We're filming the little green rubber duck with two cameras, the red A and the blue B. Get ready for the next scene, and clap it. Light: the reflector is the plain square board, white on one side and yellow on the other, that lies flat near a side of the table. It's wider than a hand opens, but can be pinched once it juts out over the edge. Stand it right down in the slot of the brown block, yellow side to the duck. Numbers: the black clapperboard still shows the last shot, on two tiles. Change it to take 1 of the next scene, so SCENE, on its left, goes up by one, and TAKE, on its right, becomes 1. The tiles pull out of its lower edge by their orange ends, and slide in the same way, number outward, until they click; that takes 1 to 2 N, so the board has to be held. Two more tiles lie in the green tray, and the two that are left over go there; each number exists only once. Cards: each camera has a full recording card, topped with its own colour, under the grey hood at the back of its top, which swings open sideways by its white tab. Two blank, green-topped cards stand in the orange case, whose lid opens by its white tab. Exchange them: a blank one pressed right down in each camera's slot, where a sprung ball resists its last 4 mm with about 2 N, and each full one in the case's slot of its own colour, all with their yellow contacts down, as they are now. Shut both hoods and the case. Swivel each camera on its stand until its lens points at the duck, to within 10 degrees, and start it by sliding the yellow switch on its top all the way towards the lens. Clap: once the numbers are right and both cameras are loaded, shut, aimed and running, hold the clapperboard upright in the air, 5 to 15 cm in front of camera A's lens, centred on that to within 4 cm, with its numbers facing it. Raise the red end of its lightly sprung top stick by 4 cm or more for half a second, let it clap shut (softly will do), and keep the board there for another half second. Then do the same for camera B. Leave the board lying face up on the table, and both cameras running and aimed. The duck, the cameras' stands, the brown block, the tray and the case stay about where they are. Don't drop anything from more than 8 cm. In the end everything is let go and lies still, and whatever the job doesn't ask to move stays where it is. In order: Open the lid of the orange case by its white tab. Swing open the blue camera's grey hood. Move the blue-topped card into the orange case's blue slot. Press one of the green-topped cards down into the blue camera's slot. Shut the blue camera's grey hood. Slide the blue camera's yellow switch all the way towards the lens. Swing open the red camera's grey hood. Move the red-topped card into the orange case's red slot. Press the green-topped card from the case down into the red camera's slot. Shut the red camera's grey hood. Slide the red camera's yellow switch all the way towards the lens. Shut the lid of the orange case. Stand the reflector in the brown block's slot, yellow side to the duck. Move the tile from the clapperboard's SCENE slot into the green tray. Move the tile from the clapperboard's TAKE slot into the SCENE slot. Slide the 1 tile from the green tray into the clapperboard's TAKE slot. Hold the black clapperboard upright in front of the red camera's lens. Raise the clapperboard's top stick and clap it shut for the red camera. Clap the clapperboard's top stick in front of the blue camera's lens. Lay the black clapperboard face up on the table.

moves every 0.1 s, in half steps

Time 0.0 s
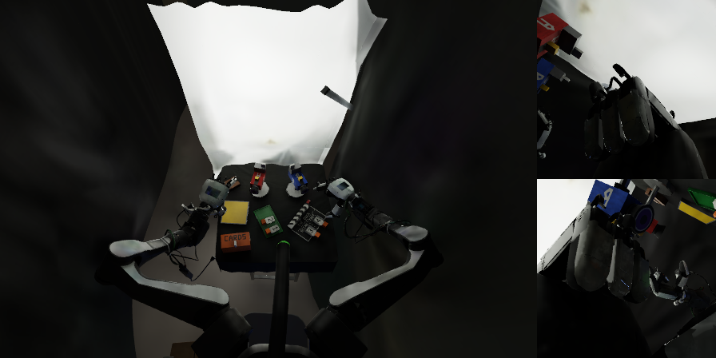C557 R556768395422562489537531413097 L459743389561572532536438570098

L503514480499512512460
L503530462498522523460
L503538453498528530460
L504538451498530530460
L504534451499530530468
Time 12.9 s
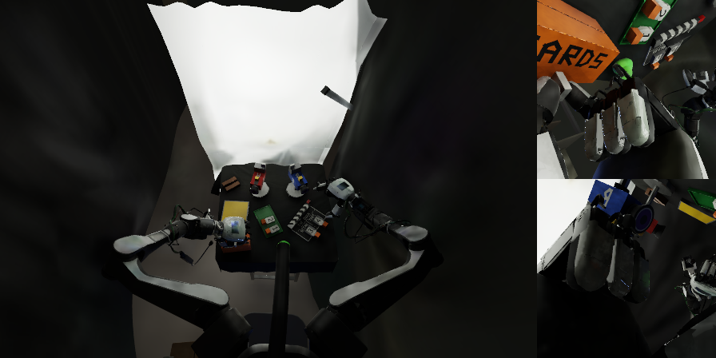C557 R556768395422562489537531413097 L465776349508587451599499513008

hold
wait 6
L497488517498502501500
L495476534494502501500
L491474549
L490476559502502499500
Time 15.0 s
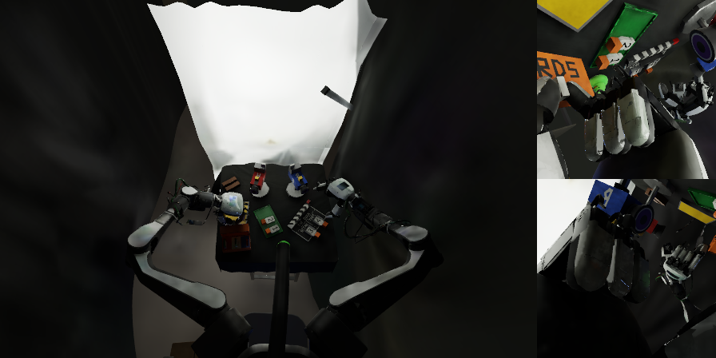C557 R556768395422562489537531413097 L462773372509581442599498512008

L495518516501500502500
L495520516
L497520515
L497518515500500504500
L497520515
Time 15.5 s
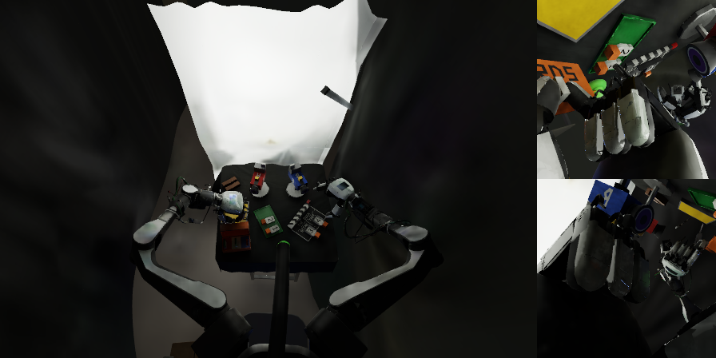C557 R556768395422562489537531413097 L462776374509580441599498512008

L496518513
L496516511
L497514508
L497512508
L496512506
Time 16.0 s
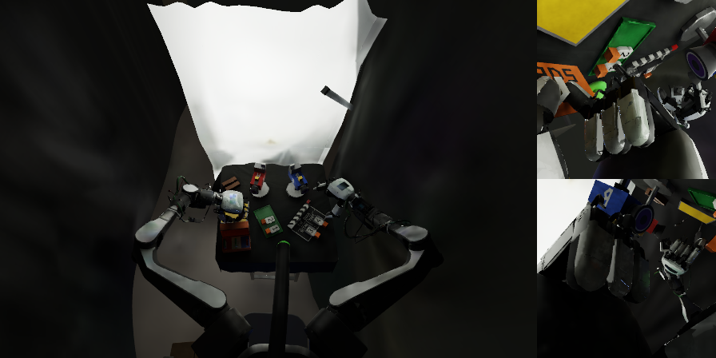C557 R556768395422562489537531413097 L462776375509580441599498512008

L496512506
L497510504
L497510504
L497508504
L498508501
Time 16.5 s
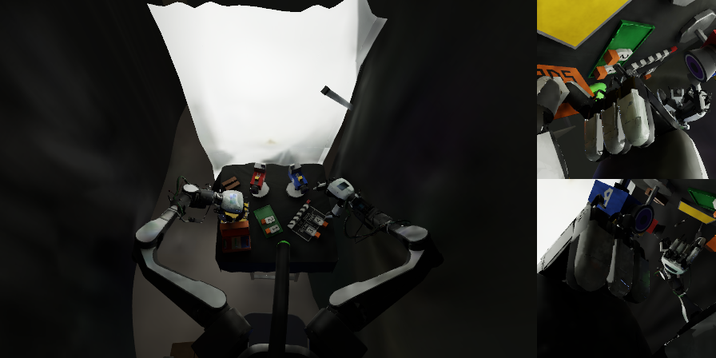C557 R556768395422562489537531413097 L462777376509581442599498512008

L498508501
L498506501
L498506501
L497504499
L497504499
L499504498
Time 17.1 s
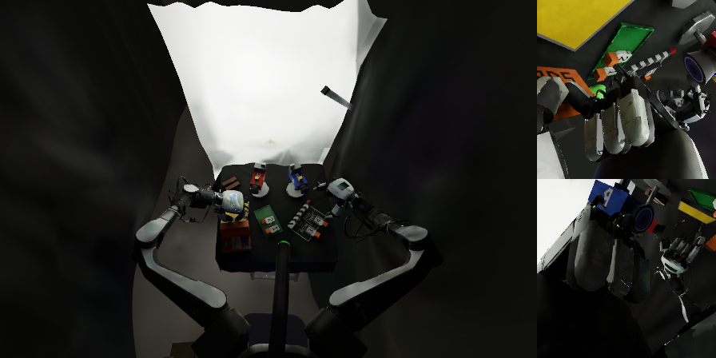C557 R556768395422562489537531413097 L462777376508581442599499513008

R509502495492494488500 L499504498498502501521
R518504491486490476500 L499502498498502501521
R528500493485492467500 L500472496497500499515
R537496497487496466500 L500440491496502497510
R536496495491500464500 L517436512506488495507
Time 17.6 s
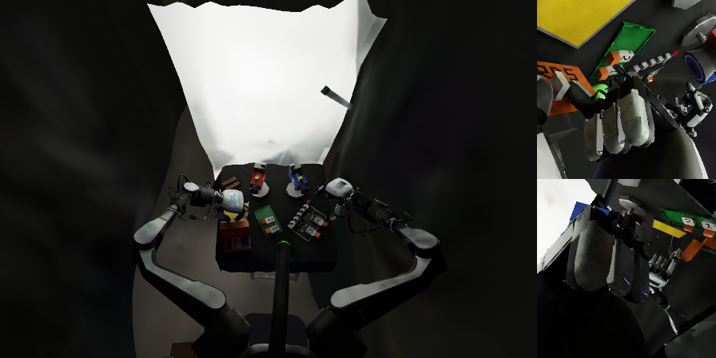C557 R560771391437574474548510413097 L461774376506581442599502513018

R533498494494504462500 L538442535514472493506
R529498492499506462500 L551454543515462490505
R531498491502508461500 L556460543515460490505
R529498490506510463500 L558462544512458489505
R527498491510508463500 L561462545510458488505
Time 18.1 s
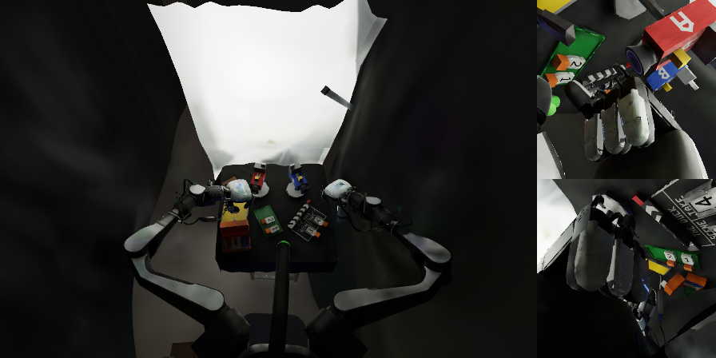C557 R566772388462589476543494410097 L472767386524587457591496542019

R526498489513508464500 L563462544509460487505
R526498489519506463500 L564462546507460487505
R522500486519504468500 L566462545504460487505
R521502485519504468500 L570462545502460486500
R514502488512502480500 L551472526501476488500
